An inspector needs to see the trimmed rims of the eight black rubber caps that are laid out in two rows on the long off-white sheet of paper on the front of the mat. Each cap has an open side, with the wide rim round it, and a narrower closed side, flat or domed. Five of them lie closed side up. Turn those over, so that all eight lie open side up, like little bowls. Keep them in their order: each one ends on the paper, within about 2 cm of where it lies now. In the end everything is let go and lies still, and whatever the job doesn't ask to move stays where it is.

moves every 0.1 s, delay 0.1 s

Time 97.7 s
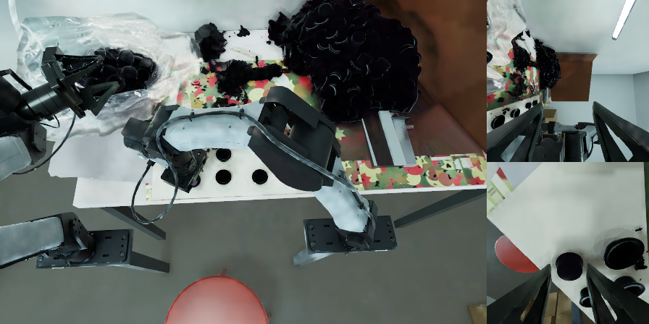C567 R466678312502600500543499590049 L432620350584500554499400501073

R500500500500500500492
R500500500500500500492
R500500500500500500492
R500500500500500500492
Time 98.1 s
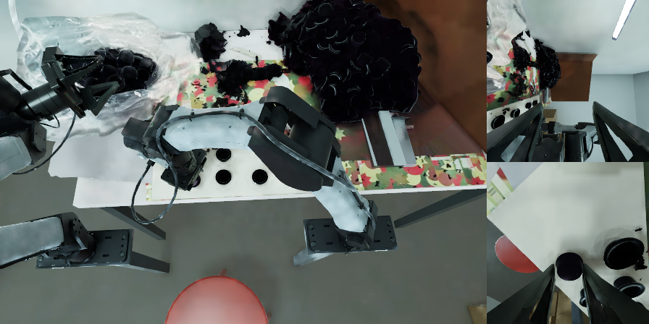C567 R466678312502600500543499590039 L432620350584500554499400501073

R500500500500500500492
R500500500500500500492
R500500500500500500492
R500500500500500500495
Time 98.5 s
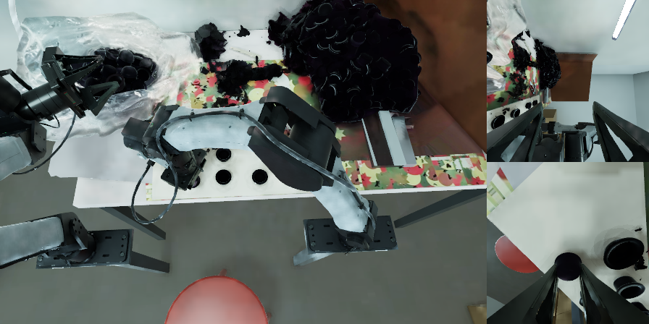C567 R466678312502600500543499590034 L432620350584500554499400501073

R500500500500500500495
R501488501501499506506
R502476502503497511500
R506464505504496518500 L511506498500502500500
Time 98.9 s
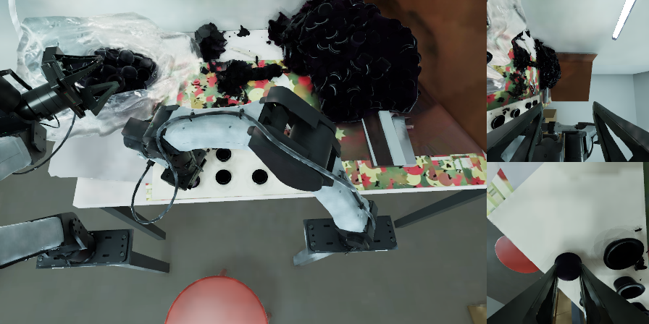C567 R467678312500600501543500590034 L432620350584500554499400501073

R508453509505495524500 L522511495500505500500
R507451514506494527500 L533518493500507500500
R506456520507494527500 L537524491499507500500
R504469517506494522500 L529522493499504500500
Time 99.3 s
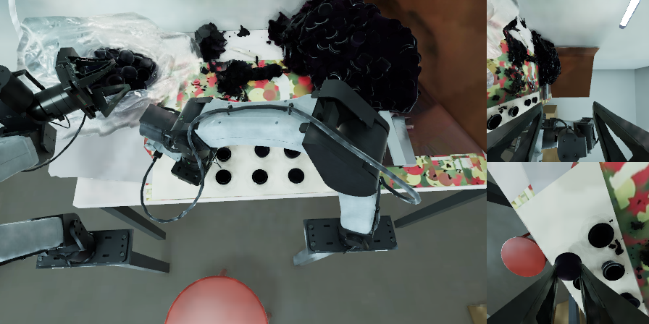C567 R471666313482598505540503592034 L440622348588500548499400501073

R505475516505493522500 L528520493500504500500
R508476516505492523500 L530519493501504500500
R508477515505493521500 L526519494501504500500
R507472518506493523500 L529520492500505500500
